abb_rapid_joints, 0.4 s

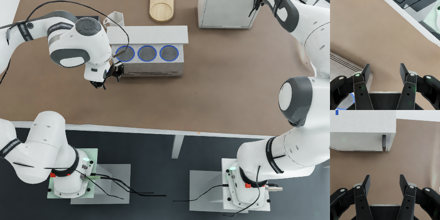R joints -3 -1 -1 -107 2 126 -7, 643 -427 287, 34 2 -94, 6 -100 0, 60. L joints 81 61 -132 -148 41 96 72, 286 214 172, 0 0 -100, -59 81 0, 60. Camera -187 -27 1094, 37 1 -93, 6 -100 1
T_ROB_R: MoveAbsJ [-3.0,-0.6,-0.7,-107.3,1.7,126.4,-7.1], vmax, fine, tool0;
T_ROB_R: g_MoveTo 59.7;
T_ROB_L: MoveAbsJ [81.2,60.8,-132.0,-148.0,41.4,96.1,71.5], vmax, fine, tool0;
T_ROB_L: g_MoveTo 60.1;

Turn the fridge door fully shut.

T_ROB_R: MoveAbsJ [-2.9,-1.4,-0.7,-108.4,2.0,126.6,-8.2], vmax, fine, tool0;
T_ROB_R: g_MoveTo 60.0;
